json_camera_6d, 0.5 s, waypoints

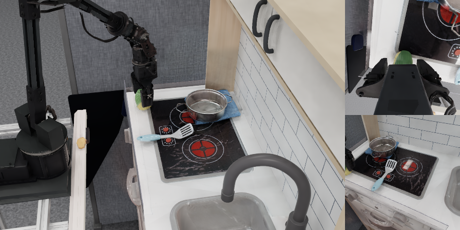R -73 -50 1033, 2 77 63, 39 58 -72, 56. Camera 645, 0 -78 -63
{"arm": {"position": [-0.073, -0.050, 1.033], "rotation": [0.922, -0.256, 0.289, 0.386, 0.581, -0.717], "gripper": 0.056}}

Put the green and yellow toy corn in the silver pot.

{"arm": {"position": [-0.074, -0.048, 1.033], "rotation": [0.922, -0.246, 0.298, 0.386, 0.575, -0.722], "gripper": 0.053}}
